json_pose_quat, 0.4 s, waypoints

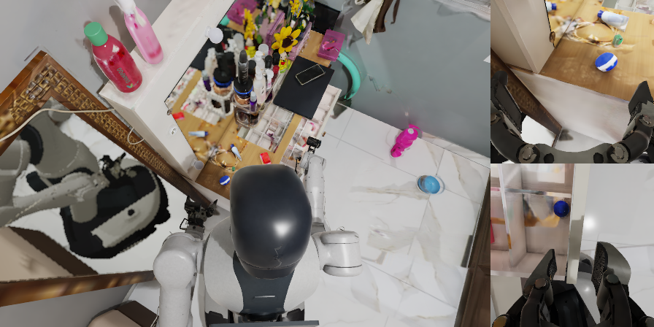R 441 -296 131, 33 -14 -94, -40 -92 0, 42. L 253 239 224, 96 -15 -25, -15 -99 0, 121. Camera 29 34 1449, 30 0 -95, -3 -100 -1
{"right": {"position": [0.441, -0.296, 0.131], "rotation": [0.036, 0.963, -0.199, 0.176], "gripper": 0.042}, "left": {"position": [0.253, 0.239, 0.224], "rotation": [0.048, 0.789, -0.061, 0.610], "gripper": 0.121}}

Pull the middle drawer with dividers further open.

{"right": {"position": [0.439, -0.298, 0.089], "rotation": [0.034, 0.963, -0.203, 0.172]}}
